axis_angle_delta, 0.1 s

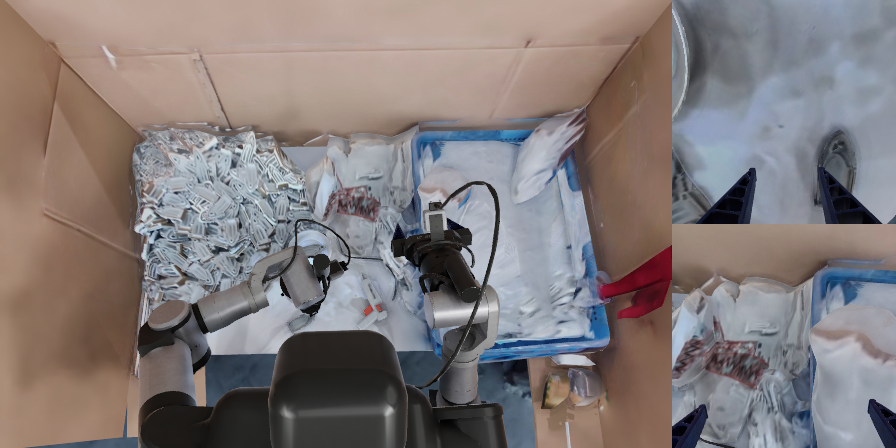R 445 -222 286, 82 12 -56, 14 -99 -1, 103. L 332 59 55, 6 -1 -100, -88 -48 -4, 42. Camera 61 -31 1369, 34 0 -94, -3 -100 -1

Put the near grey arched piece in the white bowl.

left position: -2.0 0.4 -0.7; rotation: 0.27 0.66 0.70 2.1; gripper: 4.2
